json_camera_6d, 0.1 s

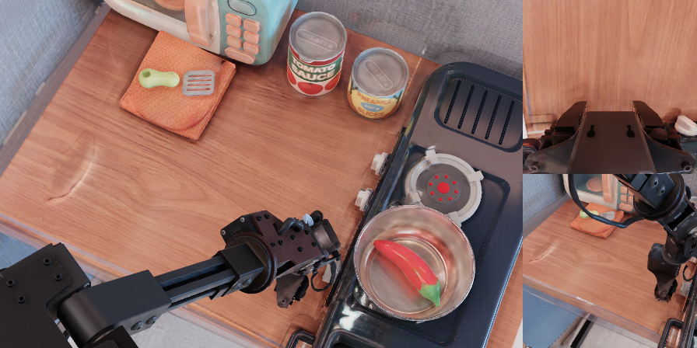R 42 95 850, 6 20 98, 38 -91 17, 45. Camera 854, 0 -39 -92
{"arm": {"position": [0.042, 0.095, 0.850], "rotation": [-0.923, -0.362, 0.128, 0.380, -0.910, 0.166], "gripper": 0.045}}

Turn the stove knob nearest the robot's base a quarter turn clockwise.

{"arm": {"position": [0.036, 0.066, 0.824], "rotation": [-0.925, -0.351, 0.148, 0.377, -0.901, 0.215], "gripper": 0.046}}
